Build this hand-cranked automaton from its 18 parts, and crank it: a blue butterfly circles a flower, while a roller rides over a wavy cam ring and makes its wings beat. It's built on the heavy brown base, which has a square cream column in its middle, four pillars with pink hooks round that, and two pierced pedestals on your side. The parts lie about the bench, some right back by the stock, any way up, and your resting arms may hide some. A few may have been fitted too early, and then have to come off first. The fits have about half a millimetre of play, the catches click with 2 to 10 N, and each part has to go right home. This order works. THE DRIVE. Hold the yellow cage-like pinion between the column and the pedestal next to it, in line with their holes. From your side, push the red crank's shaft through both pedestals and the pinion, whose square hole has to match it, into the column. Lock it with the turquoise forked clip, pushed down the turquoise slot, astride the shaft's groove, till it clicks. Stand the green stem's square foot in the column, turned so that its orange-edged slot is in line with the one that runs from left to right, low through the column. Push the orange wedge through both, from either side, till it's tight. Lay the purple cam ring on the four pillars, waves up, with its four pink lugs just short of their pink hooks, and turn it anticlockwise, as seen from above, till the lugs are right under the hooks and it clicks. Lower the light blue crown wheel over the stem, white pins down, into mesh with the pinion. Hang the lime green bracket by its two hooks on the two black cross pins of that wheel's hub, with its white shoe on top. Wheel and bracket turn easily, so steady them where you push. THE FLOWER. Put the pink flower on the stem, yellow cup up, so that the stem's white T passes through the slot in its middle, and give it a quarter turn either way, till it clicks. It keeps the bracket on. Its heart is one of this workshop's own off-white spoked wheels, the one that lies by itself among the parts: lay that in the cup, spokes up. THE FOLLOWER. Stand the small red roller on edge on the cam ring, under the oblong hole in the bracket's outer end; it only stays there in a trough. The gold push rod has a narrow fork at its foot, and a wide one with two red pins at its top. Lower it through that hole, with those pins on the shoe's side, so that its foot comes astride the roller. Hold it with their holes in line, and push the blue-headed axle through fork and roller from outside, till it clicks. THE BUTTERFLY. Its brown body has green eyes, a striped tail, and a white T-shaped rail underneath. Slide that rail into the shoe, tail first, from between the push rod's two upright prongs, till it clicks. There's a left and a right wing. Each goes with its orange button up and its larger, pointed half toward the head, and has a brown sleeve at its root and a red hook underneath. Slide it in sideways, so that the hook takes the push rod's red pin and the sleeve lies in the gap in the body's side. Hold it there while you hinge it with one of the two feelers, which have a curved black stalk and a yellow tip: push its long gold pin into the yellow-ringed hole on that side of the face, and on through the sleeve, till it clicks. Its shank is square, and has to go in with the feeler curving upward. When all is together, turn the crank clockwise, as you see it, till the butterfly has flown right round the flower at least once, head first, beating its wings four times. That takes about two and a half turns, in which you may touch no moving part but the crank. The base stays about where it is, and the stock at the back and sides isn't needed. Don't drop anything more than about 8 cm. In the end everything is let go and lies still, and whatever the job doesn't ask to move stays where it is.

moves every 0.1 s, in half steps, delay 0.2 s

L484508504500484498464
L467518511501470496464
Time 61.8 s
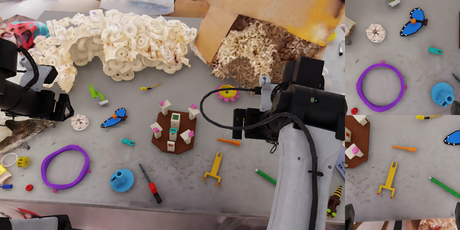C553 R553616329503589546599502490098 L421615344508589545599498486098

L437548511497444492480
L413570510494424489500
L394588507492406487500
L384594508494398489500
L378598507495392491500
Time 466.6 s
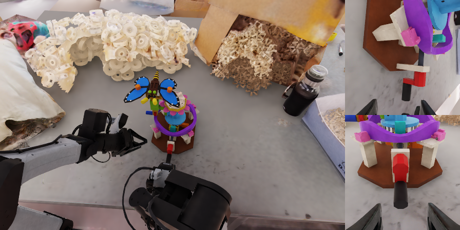C553 R497679333518522596598499482044 L476671350577556529559419500040

R500516486494494497500 L521526552509480489500
R500518486493494495500 L506498544515484494500
R500518486493494493500 L500486540518486496500
R500516488493494493500 L497480537520488497500
R501514492493496493500 L497482535520488499500
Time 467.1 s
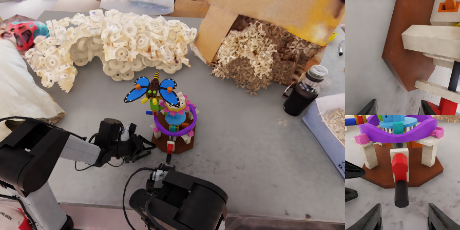C553 R497679332517521596598504482044 L482685353580553528551415514040

R501512494493498495500 L494484531518488500500
R497508496495498497500 L494486531518488502500
R496504499 L494488527516490502500
R496498501 L495492519512492500500
R496498503 L495494511508496501500
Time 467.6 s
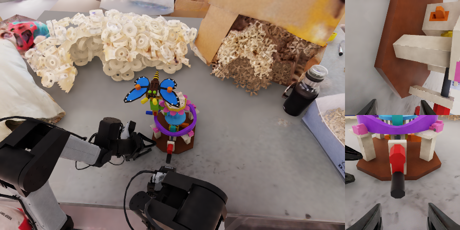C553 R497681331517524596598500483044 L482683356580551532550414512040

R496496503 L499496504
R496496503
R498496502
R498496502
R498496502
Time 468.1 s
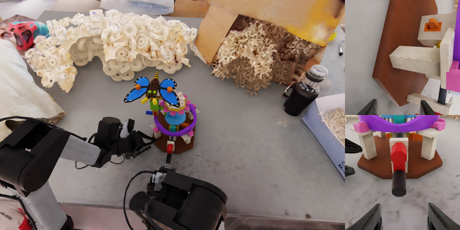C553 R497681331516524596599500484044 L482682358578550537550414510040

R498496502
R498496502
R498496502
R498496502
R498496502
R498496500
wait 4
R492500517500494500500 L500500498500500500491
R485498536502490502500 L500500498500500500491
R487506552502490500500 L505500505500498500482
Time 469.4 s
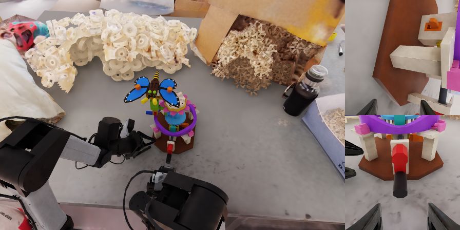C553 R496681331515524596599501484044 L482682358578550537551414510039

R496516559499492496500 L510500515502496500482
R506522546497496494500 L517502522502496500483
R513520535497500496500 L524504529504494499488
R508518517 L525508533504494499494
R505516507 L523512533504492499500
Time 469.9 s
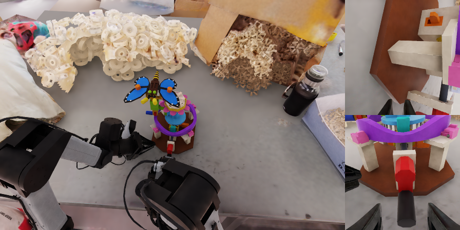C553 R497681341515523596599503484044 L484683357579551536551414509009

R500514500497498494500 L514516528500492500500
R500514498497498494500 L508518527500492500500
R502516498497498494500 L491546505487490510500
R504516497497500494500 L476574485474488518500
R502512498497500494500 L453612452456486530500
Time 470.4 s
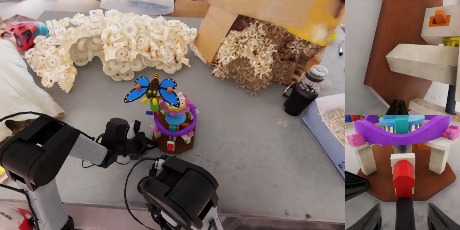C553 R497682342515523596599504484044 L487686358578552535552415510002

R500506500 L430656419436482545500
L404690376417480560500
L376728333399478574500
L370736318394480577500
L364738307390480578505
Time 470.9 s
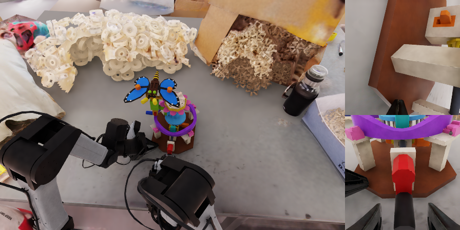C553 R497683342515523596599501484044 L487686358578552535552415511001

L366734306392480578505
L367734308392480578505
L367732308392480578505
L367732308392480578505
L367732308392480578505
L367732308392480578505
L367732308392480578505
L367732308392480578505
R502500500500500500491 L367732308392480578505
R502500500500500500491 L367732308392480578505
R502500498500500500482 L367732308392480578505
R502500498500500500482 L367732308392480578505
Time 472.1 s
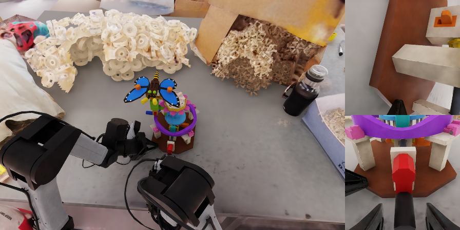C553 R497683342515523596599501484039 L486687358577553535552416511000

R502500498500500500482 L367732308392480578505
R502500500498500500485 L367732308392480578505
R502500500498500500488 L367732308392480578505
R502500498500500500488 L367732308392480578505
R502500498500500500493 L367732308392480578505
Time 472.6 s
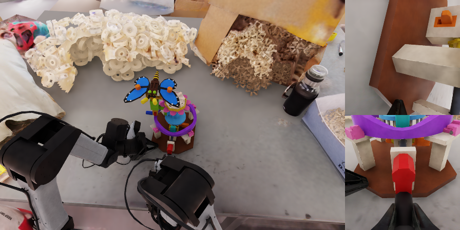C553 R497683342515523596599501484016 L486687358577553535552416511000

R502500498500500500493 L367732308392480578505
R502500500500500500493 L367732308392480578505
L367732308392480578505
L367732308392480578505
L367732308392480578505
L367732308392480578505
L367732308392480578505
L367732308392480578505
L367732308392480578505
R478496501501494506490 L367732308392480578505
R456492504502488512490 L367732308392480578505
R450484507502488514490 L367732308392480578505
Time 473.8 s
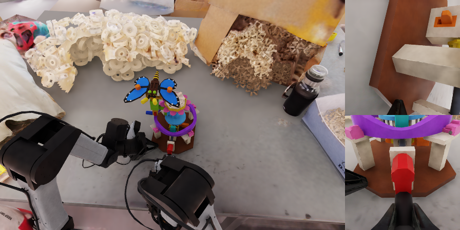C553 R498683342515523596599501484016 L486687358577553535552416511000

R445478510504488516490 L367732308392480578505
R449472509506492513490 L367732308392480578505
R451464511508496513490 L367732308392480578505
R455460510510498513490 L367732308392480578505
R459456510510498515490 L367732308392480578505
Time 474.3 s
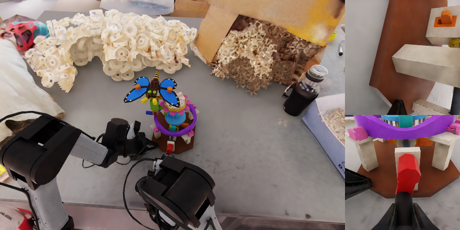C553 R496683342515524596599503484016 L486687358577553535552416511000

R463454511510500515490 L367732308392480578505
R467450511512500514490 L367732308392480578505
R469446510514502514490 L367732308392480578505
R471442510514504516490 L367732308392480578505
R474436514517504518490 L367732308392480578505
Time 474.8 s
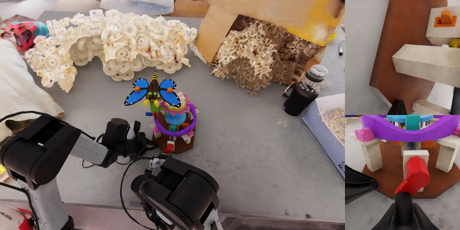C553 R494682343516525596599500484016 L486687358577553535552416511000

R474432514517502518490 L367732308392480578505
R474434514519502520490 L367732308392480578505
R474434516519504522490 L367732308392480578505
R476434515521504521490 L367732308392480578505
R476436515521504521490 L367732308392480578505
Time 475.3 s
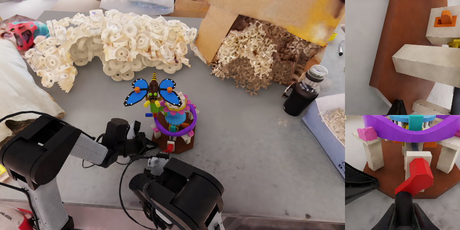C553 R494682343516526595599498484016 L486687358577553535552416511000

R476436515521504521490 L367732308392480578505
R476436515521504521490 L367732308392480578505
R478438515521504521490 L367732308392480578505
R482442515519504522490 L367732308392480578505
R488450514519504520490 L367732308392480578505
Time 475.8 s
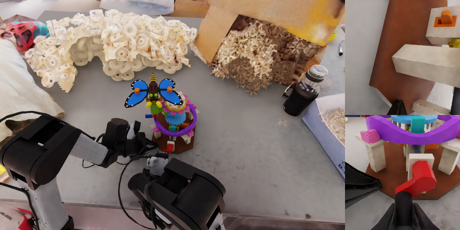C553 R493680343516526595599498484016 L486687358577553535552416511000

R491464511514504516490 L367732308392480578505
R495476509510504513490 L367732308392480578505
R493484509508502511490 L367732308392480578505
R493484509508502511490 L367732308392480578505
R493486509508500511490 L367732308392480578505
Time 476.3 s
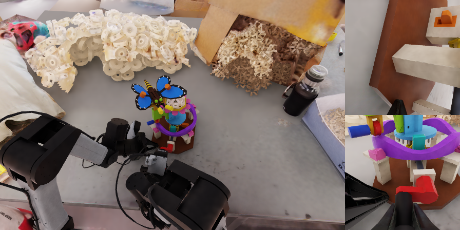C553 R491676343516522596599503483016 L486687358577553535552416511000

R493486509506500511490 L367732308392480578505
R493488509506500511490 L367732308392480578505
R493488509506500511490 L367732308392480578505
R493490509506500511490 L367732308392480578505
R493490509506500511490 L367732308392480578505
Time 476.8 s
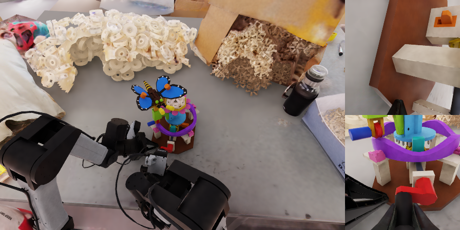C553 R491675343516521596598502483016 L486687358577553535552416511000

R493490509506500511490 L367732308392480578505
R493490509506500511490 L367732308392480578505
R493490509506500513490 L367732308392480578505
R491490509506500513490 L367732308392480578505
R491490509506500513490 L367732308392480578505
R493492509506500513490 L367732308392480578505
R491492509506500513490 L367732308392480578505
R504506501494498501490 L367732308392480578505
R515520494484498490490 L367732308392480578505
R519516493484496488490 L367732308392480578505
R519516491482494488490 L367732308392480578505
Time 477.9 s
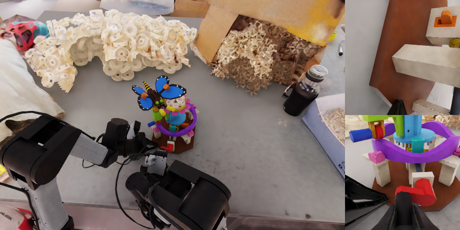C553 R492674343517521596598502482016 L486687358577553535552416511000

R523514491484494490490 L367732308392480578505
R529512490487494492490 L367732308392480578505
R535516489489494491490 L367732308392480578505
R537518489489494491490 L367732308392480578505
R541522488489496491490 L367732308392480578505
